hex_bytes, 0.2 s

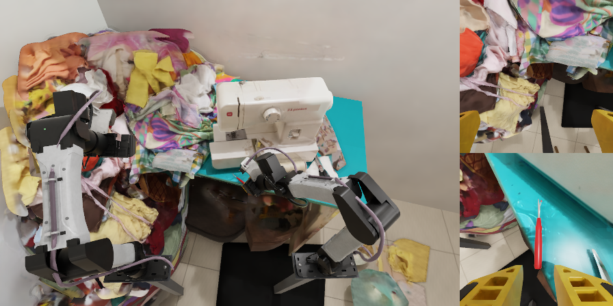R 87 850 436, -47 79 40, 65 0 76, 24. L -332 585 408, -1 88 48, 100 0 2, 94. Camera 888, 1 83 56, 100 -2 0

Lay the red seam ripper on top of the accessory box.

7F97FB801800800800BE3800800800800800800000
